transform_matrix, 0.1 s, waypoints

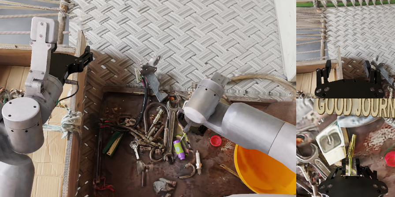R 356 -66 13, -1 0 -100, -56 -83 0, 19. L 472 232 286, 83 -12 -54, -15 -99 -1, 69. Camera 131 53 988, 31 0 -95, 1 -100 0
right matrix: 0.831 -0.556 -0.006 0.356 -0.556 -0.831 0.001 -0.066 -0.006 0.003 -1.000 0.013; gripper: 0.019
left matrix: 0.537 -0.146 0.831 0.472 -0.084 -0.989 -0.119 0.232 0.839 -0.006 -0.544 0.286; gripper: 0.069

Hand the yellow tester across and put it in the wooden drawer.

right matrix: 0.839 -0.545 0.001 0.355 -0.545 -0.839 0.002 -0.066 0.000 -0.003 -1.000 0.012; gripper: 0.018
